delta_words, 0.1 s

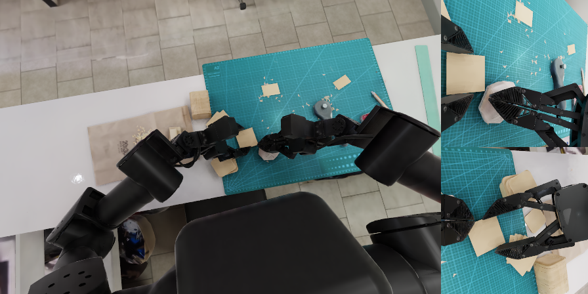R 131 668 129, -58 81 2, 5 0 100, 0. L 73 690 154, 69 68 23, 31 1 -95, 58. Camera 719, 0 98 18, 100 0 0

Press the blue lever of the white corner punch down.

R left 1 up 4 away 2 tipaway 1 open 1 L left 10 up 7 away 5 tipaway 0 close 4
